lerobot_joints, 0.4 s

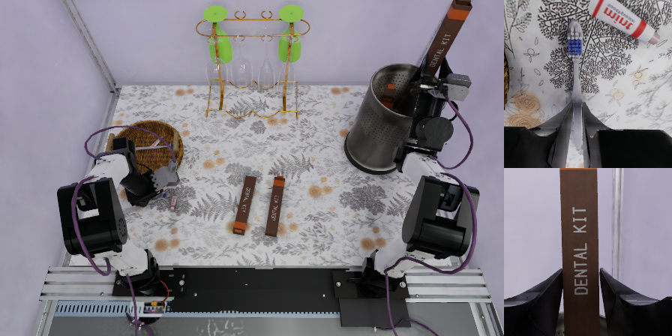R joints -16 91 52 77 -3 2, 450 -420 401, 76 -16 62, -21 -98 1, 37. L joints 13 91 51 -49 12 79, 241 362 15, 7 -18 -98, -91 -41 1, 9. Camera -171 14 943, 50 1 -86, 1 -100 -1
{"right_j1.pos": -15.8, "right_j2.pos": 90.9, "right_j3.pos": 52.0, "right_j4.pos": 77.3, "right_j5.pos": -2.6, "right_j6.pos": 2.1, "right_grip.pos": 41, "left_j1.pos": 13.0, "left_j2.pos": 91.1, "left_j3.pos": 50.7, "left_j4.pos": -48.8, "left_j5.pos": 12.1, "left_j6.pos": 79.0, "left_grip.pos": 10}

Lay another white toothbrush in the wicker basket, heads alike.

{"right_j1.pos": -15.8, "right_j2.pos": 90.9, "right_j3.pos": 52.0, "right_j4.pos": 77.3, "right_j5.pos": -2.6, "right_j6.pos": 2.1, "right_grip.pos": 68, "left_j1.pos": 10.8, "left_j2.pos": 90.8, "left_j3.pos": 70.7, "left_j4.pos": -65.2, "left_j5.pos": 11.7, "left_j6.pos": 70.2, "left_grip.pos": 0}
